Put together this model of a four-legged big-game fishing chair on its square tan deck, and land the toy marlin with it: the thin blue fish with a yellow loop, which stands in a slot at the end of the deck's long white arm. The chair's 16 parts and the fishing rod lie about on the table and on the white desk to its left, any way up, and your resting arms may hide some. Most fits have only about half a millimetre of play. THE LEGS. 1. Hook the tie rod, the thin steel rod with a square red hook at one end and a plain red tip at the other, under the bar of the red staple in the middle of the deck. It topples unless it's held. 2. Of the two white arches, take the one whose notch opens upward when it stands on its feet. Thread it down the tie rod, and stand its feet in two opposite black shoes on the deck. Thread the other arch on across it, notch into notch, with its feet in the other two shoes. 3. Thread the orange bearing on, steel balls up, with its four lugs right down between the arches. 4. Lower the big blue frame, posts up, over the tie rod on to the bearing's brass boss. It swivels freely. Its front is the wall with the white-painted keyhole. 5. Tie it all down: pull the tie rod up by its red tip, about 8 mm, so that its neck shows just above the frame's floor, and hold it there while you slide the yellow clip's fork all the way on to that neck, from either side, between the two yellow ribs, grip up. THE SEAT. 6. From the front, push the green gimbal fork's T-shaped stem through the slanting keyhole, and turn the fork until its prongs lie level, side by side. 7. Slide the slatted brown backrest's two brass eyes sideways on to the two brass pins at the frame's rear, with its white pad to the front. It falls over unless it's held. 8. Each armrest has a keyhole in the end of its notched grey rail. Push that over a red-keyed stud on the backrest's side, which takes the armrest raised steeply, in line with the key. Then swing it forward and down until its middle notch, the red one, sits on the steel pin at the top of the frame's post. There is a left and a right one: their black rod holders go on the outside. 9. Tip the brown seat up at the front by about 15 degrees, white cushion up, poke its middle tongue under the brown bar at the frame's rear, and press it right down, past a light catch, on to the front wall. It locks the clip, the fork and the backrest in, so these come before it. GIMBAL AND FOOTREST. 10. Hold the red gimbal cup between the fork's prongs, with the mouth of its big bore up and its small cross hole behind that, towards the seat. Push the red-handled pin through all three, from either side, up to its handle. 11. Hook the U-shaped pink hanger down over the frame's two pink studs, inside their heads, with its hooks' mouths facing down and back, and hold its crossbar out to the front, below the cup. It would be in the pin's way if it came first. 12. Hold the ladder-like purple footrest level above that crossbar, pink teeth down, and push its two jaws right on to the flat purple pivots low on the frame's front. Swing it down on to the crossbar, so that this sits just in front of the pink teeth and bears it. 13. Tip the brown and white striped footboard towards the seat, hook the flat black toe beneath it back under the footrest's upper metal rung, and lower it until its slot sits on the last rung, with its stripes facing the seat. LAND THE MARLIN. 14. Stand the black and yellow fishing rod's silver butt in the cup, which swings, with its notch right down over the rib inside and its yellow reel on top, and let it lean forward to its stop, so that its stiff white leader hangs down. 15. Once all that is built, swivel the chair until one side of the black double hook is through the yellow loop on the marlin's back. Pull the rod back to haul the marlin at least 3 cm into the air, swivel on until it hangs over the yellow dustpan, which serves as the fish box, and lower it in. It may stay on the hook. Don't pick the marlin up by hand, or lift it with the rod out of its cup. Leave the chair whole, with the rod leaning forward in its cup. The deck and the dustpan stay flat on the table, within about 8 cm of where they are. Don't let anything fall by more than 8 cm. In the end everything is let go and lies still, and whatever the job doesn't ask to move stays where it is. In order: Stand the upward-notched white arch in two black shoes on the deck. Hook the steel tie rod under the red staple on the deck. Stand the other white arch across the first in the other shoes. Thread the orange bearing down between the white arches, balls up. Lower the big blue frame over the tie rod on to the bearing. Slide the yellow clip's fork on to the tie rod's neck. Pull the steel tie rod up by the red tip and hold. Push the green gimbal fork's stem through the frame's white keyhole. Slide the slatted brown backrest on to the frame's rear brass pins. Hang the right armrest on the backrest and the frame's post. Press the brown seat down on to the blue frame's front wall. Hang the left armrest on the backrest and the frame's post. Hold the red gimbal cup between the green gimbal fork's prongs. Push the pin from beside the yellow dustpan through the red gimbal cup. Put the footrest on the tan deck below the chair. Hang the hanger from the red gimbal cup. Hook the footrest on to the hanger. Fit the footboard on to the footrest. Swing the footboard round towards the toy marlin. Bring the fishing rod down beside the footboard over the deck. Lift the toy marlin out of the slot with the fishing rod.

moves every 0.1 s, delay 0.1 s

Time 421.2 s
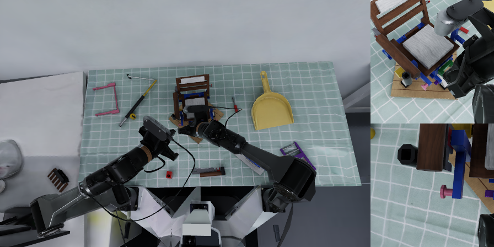C572 R489729318461587531592534519000 L479685302548565559578500437000

R487509507
R486503508500502503500
R482502511
R477503513500501502500
R474503517
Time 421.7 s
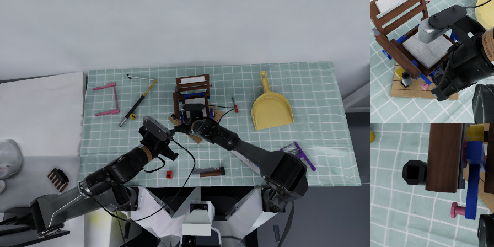C572 R485730321461586532592535518000 L479685302548565559578500437000

R475504518
R477503518
R480504518499502501500
R485505514
R489506511
